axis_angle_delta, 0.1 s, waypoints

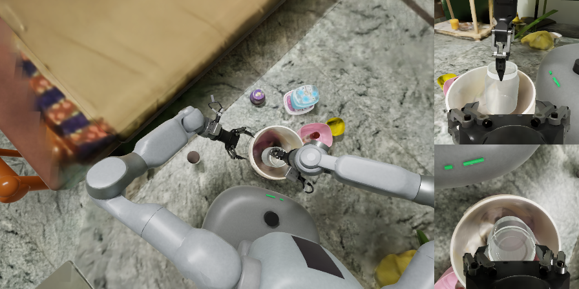R 356 62 325, 5 10 -99, 18 98 11, 77. L 353 192 346, -1 -85 -52, -100 2 -2, 96. Camera 213 280 1305, 11 5 -99, 33 -94 -1

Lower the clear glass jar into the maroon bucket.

right position: -0.1 0.6 -3.2; rotation: -0.78 0.62 -0.03 3.3; gripper: 3.6
left position: -2.0 3.9 -2.5; rotation: 0.73 0.21 0.65 7.8; gripper: 9.7
